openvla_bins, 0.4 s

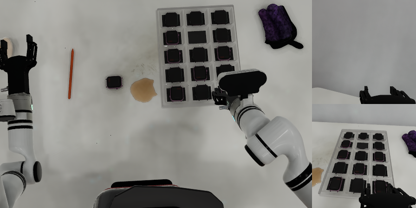R 188 -34 1008, -6 -32 95, 99 -13 2, 45. L -348 -152 952, -13 -96 24, 97 -17 -15, 62. Camera 1033, 0 -23 -97

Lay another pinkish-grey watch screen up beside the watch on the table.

135 126 132 129 130 139 183 128 128 128 128 128 128 255
